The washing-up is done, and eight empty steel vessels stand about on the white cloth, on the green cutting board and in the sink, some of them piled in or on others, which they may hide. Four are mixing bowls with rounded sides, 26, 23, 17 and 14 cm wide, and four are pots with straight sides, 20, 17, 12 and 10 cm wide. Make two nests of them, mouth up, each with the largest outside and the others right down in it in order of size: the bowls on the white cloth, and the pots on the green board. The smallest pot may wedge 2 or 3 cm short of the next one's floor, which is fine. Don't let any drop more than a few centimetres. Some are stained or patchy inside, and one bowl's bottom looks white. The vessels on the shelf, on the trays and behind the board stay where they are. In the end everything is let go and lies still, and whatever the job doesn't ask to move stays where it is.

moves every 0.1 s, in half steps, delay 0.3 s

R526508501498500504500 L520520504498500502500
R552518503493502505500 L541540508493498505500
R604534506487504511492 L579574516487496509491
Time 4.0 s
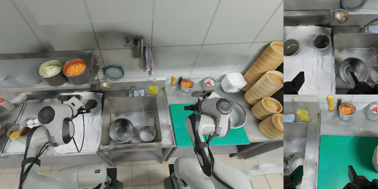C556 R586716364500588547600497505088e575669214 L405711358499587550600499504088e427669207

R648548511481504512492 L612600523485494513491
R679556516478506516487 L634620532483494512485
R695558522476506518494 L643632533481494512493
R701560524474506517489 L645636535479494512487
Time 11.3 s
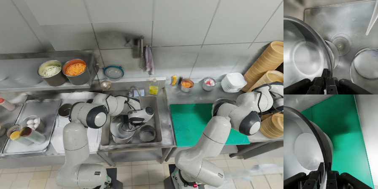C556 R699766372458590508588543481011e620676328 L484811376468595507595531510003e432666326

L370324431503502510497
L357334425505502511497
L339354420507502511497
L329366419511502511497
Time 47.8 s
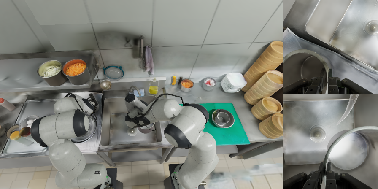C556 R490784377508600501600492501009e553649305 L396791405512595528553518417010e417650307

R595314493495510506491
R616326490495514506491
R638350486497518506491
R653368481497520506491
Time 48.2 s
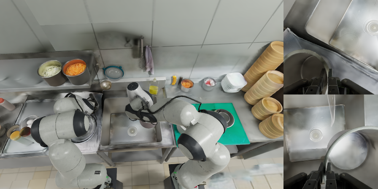C556 R499757379509600500600491495009e564643292 L396791405512595528553518417010e417650307

R665394474497520506491
R674410467497520508491
R678426466499522508491
R680434466499522506491
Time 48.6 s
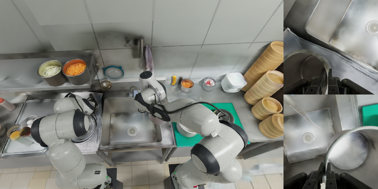C556 R525737380509600498598491481009e575640278 L396791405512595529553518417010e417650307

R682442466502522504491
R686446468502520502491
R682462470504520500491
R676478471504518500491
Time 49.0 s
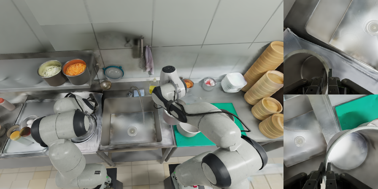C556 R549731378506600495594493467009e581641268 L396791405512595529553518417010e417650307

R629502475502512500491
R587520479502506500491
R539514488
R515500493504494498491
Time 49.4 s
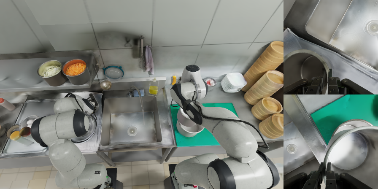C556 R576731375505600494589493454009e585642261 L396791405512595529553518417010e417650307

R504484498506492499491
R506476501506492499491
R506472501506492499491
R506472501506492499491
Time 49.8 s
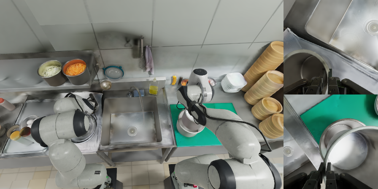C556 R580736373504600493587493452009e585642259 L396791405512595529553518417010e417650307

R506474499504494498491
R504478498
R504486498
R502494496
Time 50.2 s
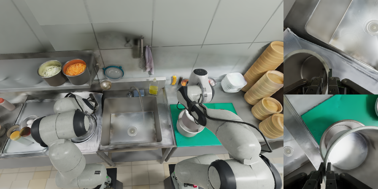C556 R581734374504600496589494454009e585642258 L396791405512595529553518417010e417650307

hold
hold
hold
hold
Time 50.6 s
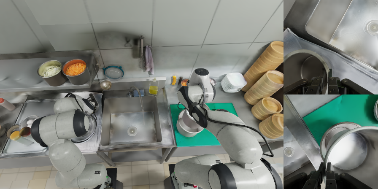C556 R581732373505600497589494455009e585643257 L396791405512595529553518417010e417650307

hold
hold
R500502504
R500502504
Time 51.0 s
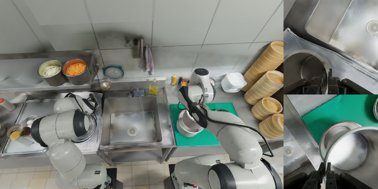C556 R581733373505600496589494455009e584642258 L396791405511595529553518417010e417650307

R500502504
R500502504
R499524512500500498491
R498548518
R498578518
R499602514
R501614506 L502476498
R506614501 L504452496
R508608497 L537438488
R508604497 L570426481500502498490
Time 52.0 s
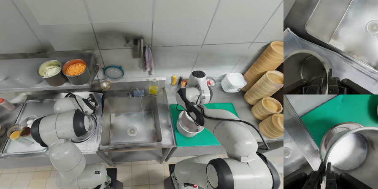C556 R581745375506600495589493456009e583641263 L396791405511595528553518417010e417649306

R508596497 L626418464500506496490
R506590497 L664416452501508494490
R506574497 L683416440501508494490
R506560497 L688418434503508494490
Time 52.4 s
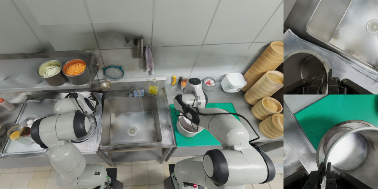C556 R581758375506600495589492456009e582641269 L401787405509596527553519417010e419648303

R506538499 L682420434503508494490
R506520499 L675422435503508494490
R504510496 L669422439502506496490
R504506496 L667424440500506498490
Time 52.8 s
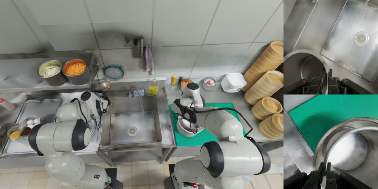C556 R581768375506600495589492455009e581640274 L433778398512596526549517415010e424643291

R504506496504502500514 L665426440500506498490
R504506496504502500510 L665426442500506498490
R504506496504502500510 L662426444500508500490
R501504494 L660426448500508500490
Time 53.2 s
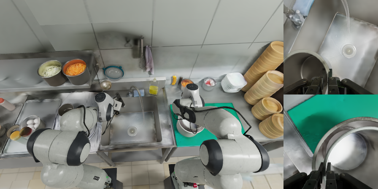C556 R582768375506600495589492455009e581640275 L457772392513596525547516413010e426641283

R495480493 L661424456500506500490
R493452491 L663424460500506500490
R509430491 L663424462
R523416490 L664426464500506502490
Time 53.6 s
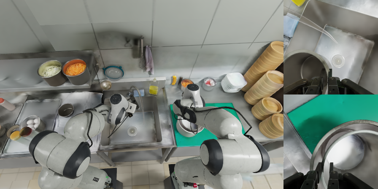C556 R583768376506600496589493455019e582640274 L487764382516596524544515411010e429641278

R570418487 L666430466500506502490
R610430481 L672436471498506502490
R647438477 L674440473498506502490
R663444474 L677444476498506502490
